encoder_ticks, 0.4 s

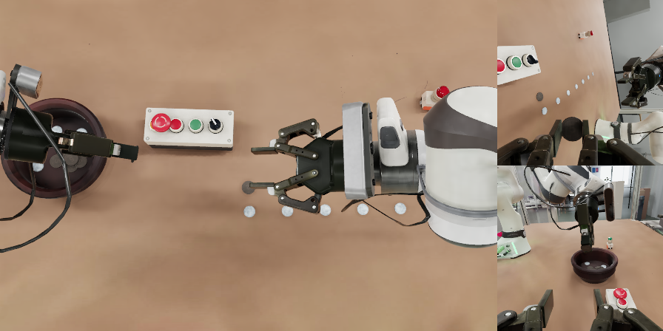R joints 39 -6 -15 -147 97 121 -138, 382 -138 261, 1 95 -32, 100 -2 -1, 50. L joints -14 6 -21 -134 -92 129 54, 408 67 234, -6 -91 -42, -20 -40 90, 27. Camera 267 -113 892, 18 -2 -98, 2 -100 2
2486,1983,1883,375,3150,3421,482,50,1889,2119,1813,522,1000,3519,2661,27

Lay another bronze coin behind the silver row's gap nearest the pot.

2483,2098,1879,400,3318,3270,343,50,1873,2197,1785,563,809,3463,2745,0
